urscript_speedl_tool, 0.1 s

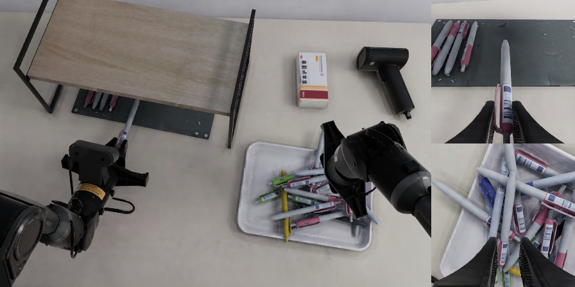R 215 769 246, 3 98 20, 29 18 -94, 19. L -193 824 321, 20 45 87, 97 1 -23, 14. Camera 877, 0 93 37, 100 0 0

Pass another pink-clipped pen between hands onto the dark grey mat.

speedl(in_tool([0.023, -0.003, 0.030, -0.04, 0.06, 0.18]), a=5) # right
rq_move(204) # right
speedl(in_tool([0.022, -0.064, 0.161, 0.04, 0.15, -0.03]), a=5) # left
rq_move(255) # left
